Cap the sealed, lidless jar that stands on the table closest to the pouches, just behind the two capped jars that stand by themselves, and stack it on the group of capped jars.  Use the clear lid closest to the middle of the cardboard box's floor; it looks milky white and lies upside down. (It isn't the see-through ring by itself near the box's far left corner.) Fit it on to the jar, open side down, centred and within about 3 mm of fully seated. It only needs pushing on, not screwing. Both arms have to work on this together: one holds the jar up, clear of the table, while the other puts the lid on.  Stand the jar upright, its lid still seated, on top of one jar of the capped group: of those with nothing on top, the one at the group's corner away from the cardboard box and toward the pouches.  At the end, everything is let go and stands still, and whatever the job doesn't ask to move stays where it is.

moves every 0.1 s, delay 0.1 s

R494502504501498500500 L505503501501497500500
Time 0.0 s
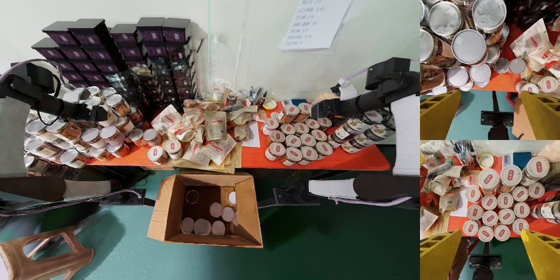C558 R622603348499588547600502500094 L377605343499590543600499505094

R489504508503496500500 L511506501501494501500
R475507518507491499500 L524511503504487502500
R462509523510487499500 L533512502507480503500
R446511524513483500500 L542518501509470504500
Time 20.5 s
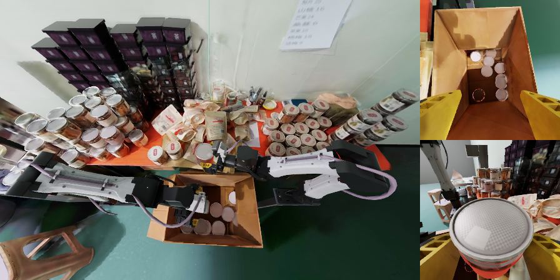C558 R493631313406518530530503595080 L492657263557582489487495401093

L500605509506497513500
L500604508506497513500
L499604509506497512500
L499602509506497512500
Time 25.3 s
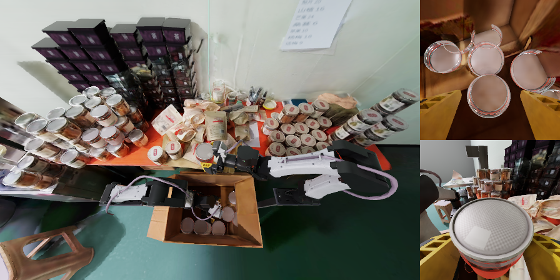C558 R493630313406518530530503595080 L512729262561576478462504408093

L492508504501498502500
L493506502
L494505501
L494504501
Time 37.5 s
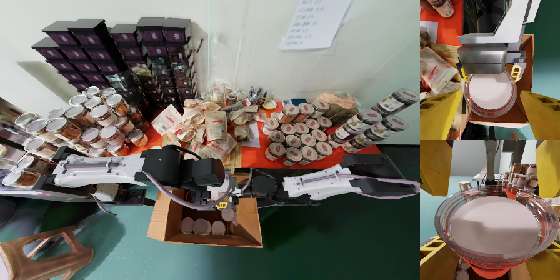C558 R504638275402520499499498600080 L505623276545589500500500400093

L497509498
L497509498
L497509498499500499500
L498510498499500496500
L496510498499500489500
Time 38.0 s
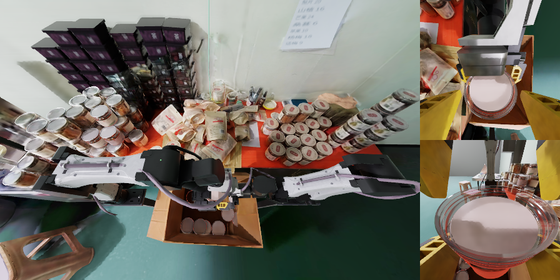C558 R504638275402520499499498600080 L506624276547588500500500400093

L495506498499500482500
L492504498499500478500
L491506498498500477500
L490511498498500477500
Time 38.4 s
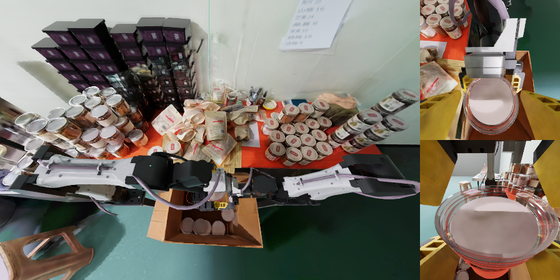C558 R504638275402520499499498600080 L509622276576565500500501400093

L490516498498500478500
L490518498498500479500
L491518498498500479500
L491519498498500479500
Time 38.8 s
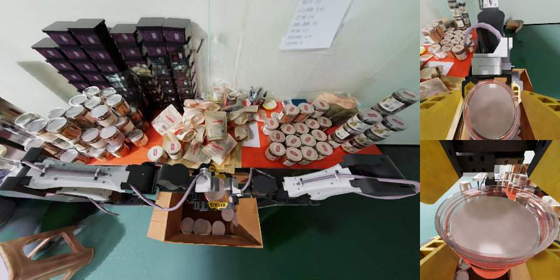C558 R504638275402520499499498600080 L509621276592539501500502400093

L491520498498500479500
L491521498497501479500
L493525498497501480500
L495535498497501484500
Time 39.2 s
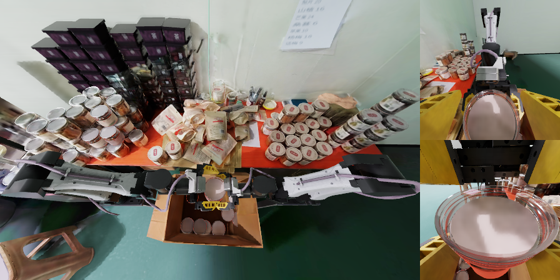C558 R504638275402520499499498600080 L509616276600500501501502400093

L496539499498501487500
L497535498498501493500
L497531498498501497500
L496523498
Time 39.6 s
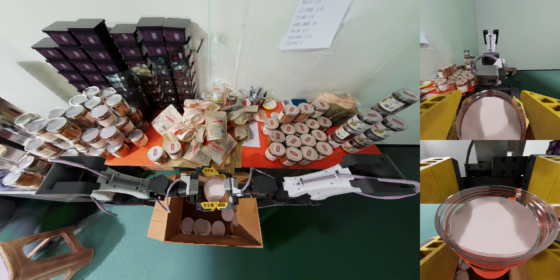C558 R504638275402520499499498600080 L509620276598480500501502400093

L495521499498501504500
L495520498498501505500
L494519498498501505500
L494518498498501505500
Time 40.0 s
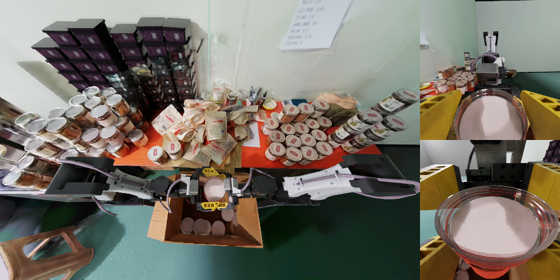C558 R504638275402520499499498600080 L509621276598479500501502400093

L495518498498501505500
L495518498498501504500
L495518498498501504500
L495518498498501505500
L495519498498501505500
L495518498498501505500
L495518498498501505500
L495518498498501505500
L495518498498501505500
L495518498498501505500
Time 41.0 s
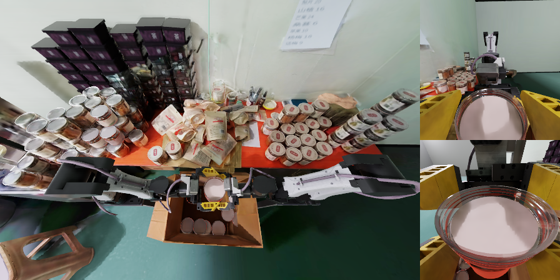C558 R504638275402520499499498600080 L509623276598480500500501400093

L496514499499501504500
L498510499
L499506499
L499505498
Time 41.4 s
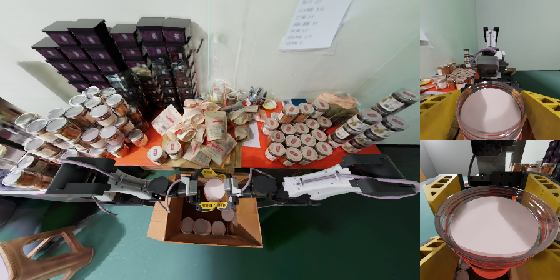C558 R504638275402520499499498600080 L508624276598482500500501400093

L499505499
L499505499
L500504499
L500504499
L500504499
L500504499
L499503499
L499503499
L499501499500500500460
L500499500500500500460
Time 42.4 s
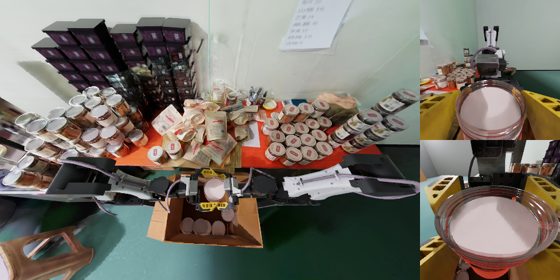C558 R504638275402520499499498600080 L508625276598482500500500400084

L500499500500500500460
L500499500500500500460
R503500500500500499490 L495494499500500501460
R506500500500500498490 L490490499
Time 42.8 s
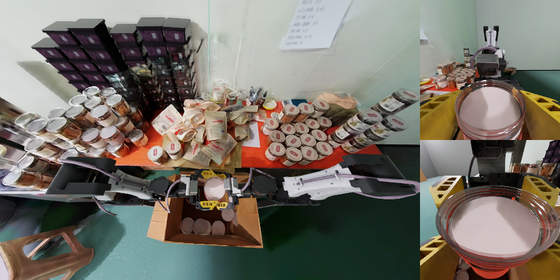C558 R504639275402521499499498600080 L508626276599484500500500400084

R512499501502500498490 L482484498497501501490
R517495502504500499490 L476478497495501499490
R518495505512500500490 L474476496488501497490
R517496508519500500490 L475479494482500496490
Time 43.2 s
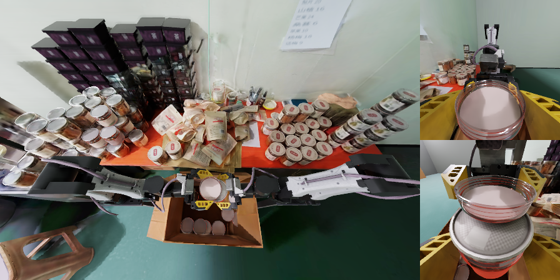C558 R508637275402522499498495600080 L502623276599487501500496400084

R515499512528500500490 L479485492473500497490
R514499515535501499490 L481490489466501498490
R511496518542501499490 L484492488458500498490
R509492519548502500490 L486494489453499497490
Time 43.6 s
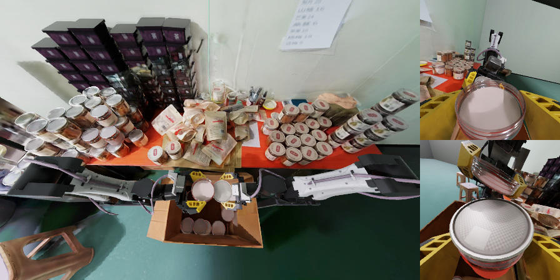C558 R511637277402521503496466594080 L496621273599488505501467406084

R507491520552502500490 L491497490449498497490
R505490522554503499490 L494501492446498497490
R502488520555503499490 L498503494445498497490
R500486520555503499490 L502502495445498496490
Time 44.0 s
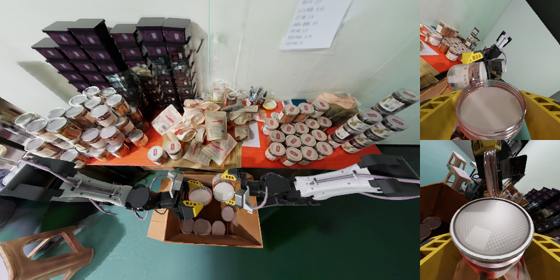C558 R512633280402514510496424565080 L495624269599494512504426433084

R497488517552503498490 L508502497449498496490
R494492515548504497490 L513500497452498495490
R490494512541504497490 L520497497458499495490
R487493511536504497490 L523494497463499495490
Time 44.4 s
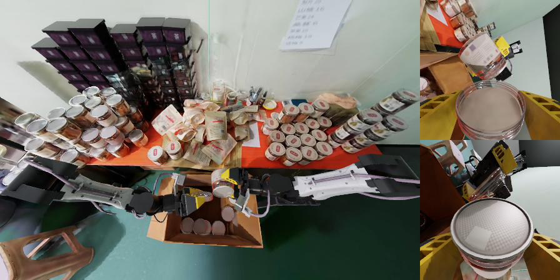C558 R511630283401506515497403522080 L496630270598502519507404474084

R483491509526503499490 L529488499473500494490
R479488507519502501490 L532483502480501492490
R481489507511502501490 L526487507489501494490
R484492506506502501490 L521489506494502496490
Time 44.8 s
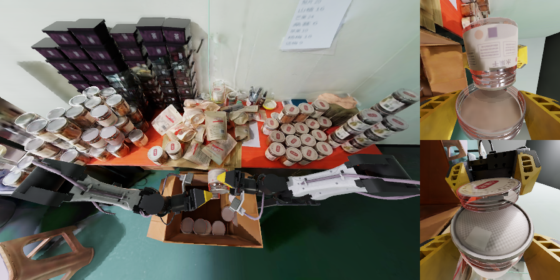C558 R506629284401504517496400500080 L504631271598505520506400497084

R489492506503501501490 L515485503497502496490
R492492505 L510484501498502496490
R494492505 L507486499499501496490
R494492504 L507487499499501496490
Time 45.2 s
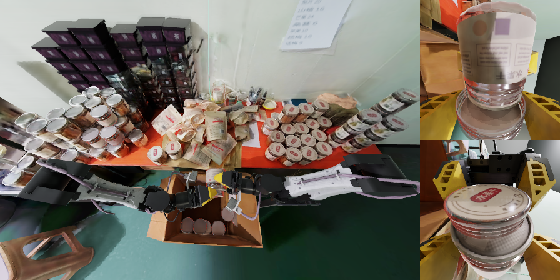C558 R505629284402504518495400498080 L506631272598505519505400499084

R494492504 L506487499500501497490
R494492504 L506487499500501497490
R494492504 L506487499500501496490
R494492505 L506487499500501496490
R495493504 L506488499500501497490
R497495503 L506489499
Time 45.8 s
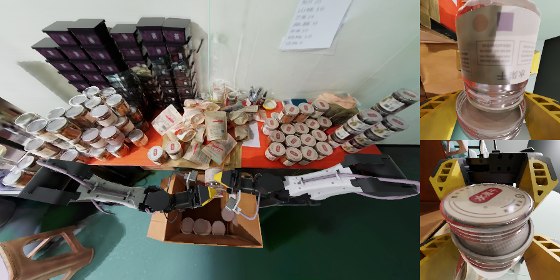C558 R504628285402504518496400498080 L506630272598504519504400499084

R497496502 L506489499
R497496502 L506489499
R497496502 L506489499
R498497501 L506489499
R498499501 L505490500
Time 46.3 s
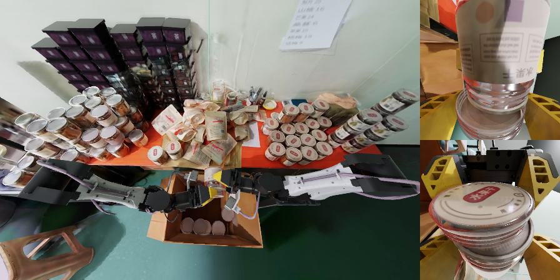C558 R504627285402503518497400498080 L507629272598504519504400499084

L504492500
L504492500
L504492499
L504492499
L504492499
L504492499
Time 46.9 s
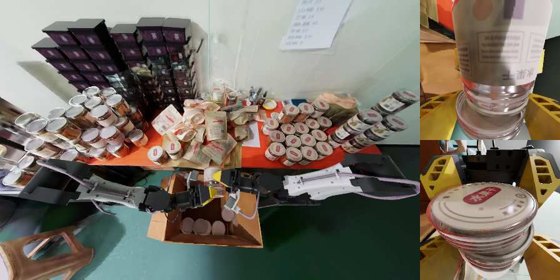C558 R504628285402503518496400498080 L507629272598504519504400499084

L504492499
L503493499
L502496499
hold
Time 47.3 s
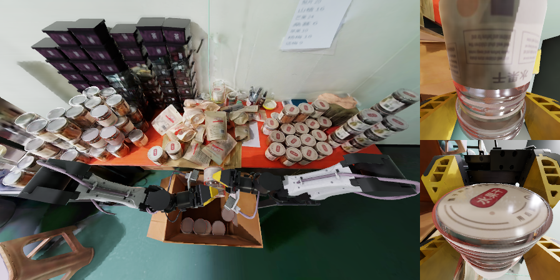C558 R503628285402503518496400498080 L507628272598502519502400500084

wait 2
L501502500505501502490
R501500500500502500490 L500505500510501504490
R501500499 L500504501515500504490
R500500497500500500490 L500502502517500504490
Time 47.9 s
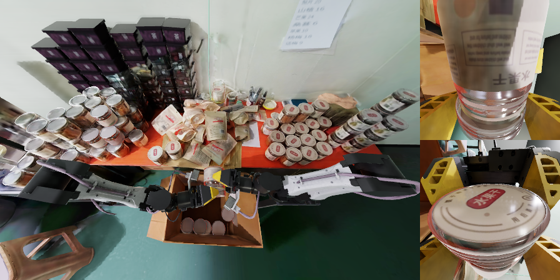C558 R503628285402503518496400498080 L508629272598504519505400494084

R500500496 L500501503513500503490
R500500495 L500500504509499501490
R500500496 L500495503505499499490
R500500496 L500492501503500497490
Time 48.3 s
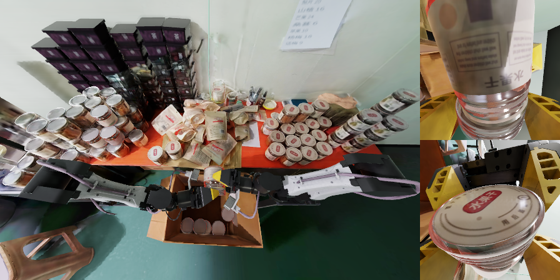C558 R503628285402503518496400498080 L508629273598504519508402484084

R500500496 L500489501501500495490
R500500495 L500487501501500494490
R500500494500499500490 L500491502496499495490
R500501493 L499493503492499496490
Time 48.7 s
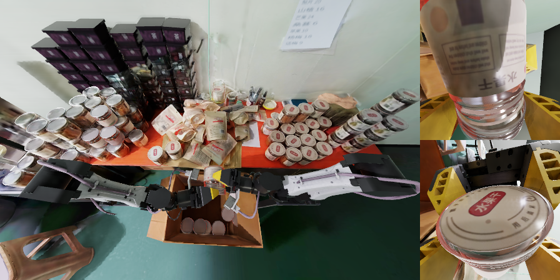C558 R503627285402502519497400498080 L508627274598501519504401484084

R500502491 L499494504488499496490
R500502490500498500490 L499495505486499495490
R500502487500496500490 L499497508487497496490
R499502484500494499490 L498499511489495498490
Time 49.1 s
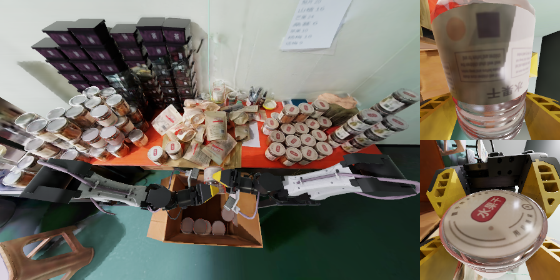C558 R503627285402502518497400498080 L508627275598501520502400495084

R499502478500491499490 L497499516493493499490
R499502472500489500490 L496499521496491499490
R498501466500486500490 L495499526498488499490
R498501460500483500490 L494499532499486500490
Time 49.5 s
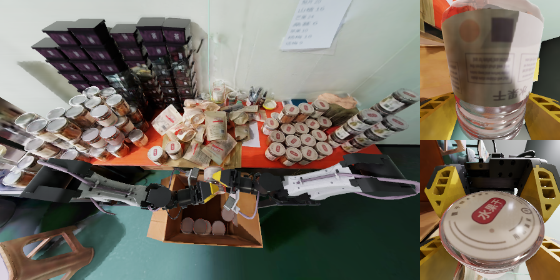C558 R503627285402503519497400498080 L508628275598502521502400499084

R498501460500483500490 L494499531499486500490
R498501460500483500490 L495499529499487499490
R498500460500483500490 L495499528499487499490
R498500460500483500490 L495499528499487500490
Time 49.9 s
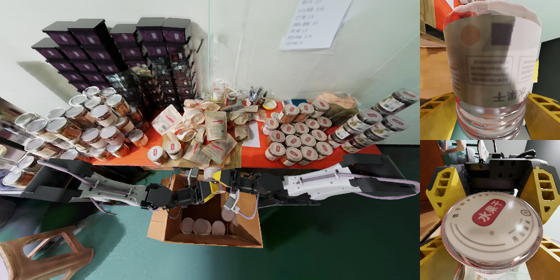C558 R503627285402503519497400498080 L508628276597502522502400499084

R498500460500483500490 L495499528499487500490
R498500461500483500490 L495498528499487499490
R498500461500482500490 L495499528499487499490
R498500461500482500490 L495499527499488499490
R498500460500482500490 L495499527499488500490
R498500461500483500490 L495499527499488500490
R498500459500481500490 L495499528499488499490
R498500458500480500490 L495499529499488499490
R498500456500479500490 L495499531499487500490
R498500455500478500490 L495499532499487500490
R498500453500477500490 L495499533499487499490
R498500452500476500490 L495499534499487499490
R498500452500476500490 L495499534499487500490
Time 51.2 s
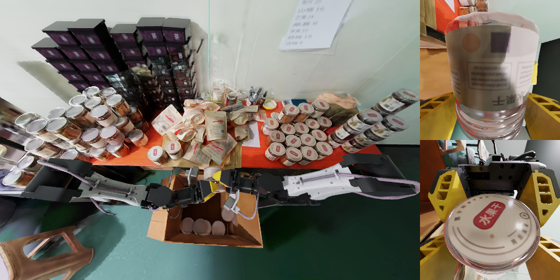C558 R503627285402503519497400498080 L508628277597502523502400499084

R498500451500476500490 L495499533499487500490
R498500450500476500490 L495499532499487499490
R498500450500476500490 L494499532499487499490
R498500450500476500490 L494499532499487500490
R498500450500476500490 L494499532499487500490
R498500450500476500490 L494499532499487499490
R498500450500476500490 L494499532499487499490
R498500449500475500490 L494499533499486500490
R498500448500474500490 L493499534499485500490
R498500446500473500490 L493499535499484499490
R498500445500472500490 L492498536499483499490
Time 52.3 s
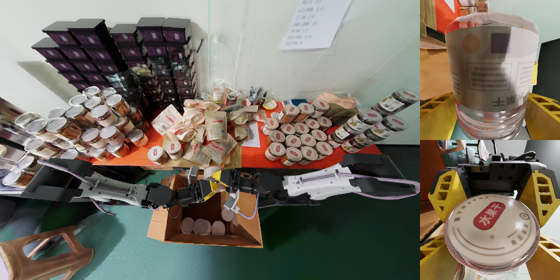C558 R503627285402503519497400498080 L508628277597502523502400499084

R498500444500471500490 L491499538499482499490
R499500443500470500490 L491499539499481499490
R499500442500471500490 L491499538499481499490
R499500442500471500490 L491499538499481499490
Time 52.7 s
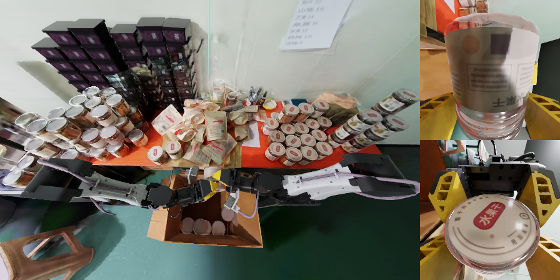C558 R503627286402503518497400498080 L508628277597502523502400499084

R499500442500472500490 L491499538499481499490
R499500443500472500490 L491499538499481499490
R499500443500472500490 L491499538499481499490
R499500443500472500490 L491499538499481499490
R499500443500472500490 L491499538499481500490
R499500443500472500490 L491499538499481500490
R500500456500479500490 L493499526499487499490
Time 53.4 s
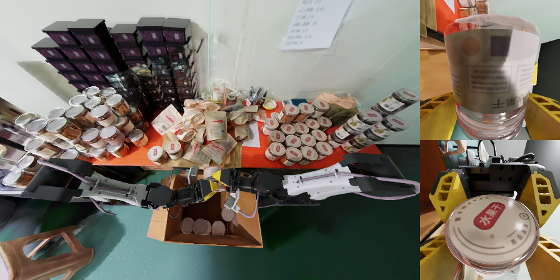C558 R503627285402503517497400498080 L508628277597502523502400499084

R500500468500487500490 L495499514499493500490
R501500480500494500490 L498499503500498500490
R501500492500500500490 L500499491500503500490
R501500491 L500499492500503500514
R501500491 L499499494500502500511
R501500490 L499499495500502500509
R501500493 L499498495
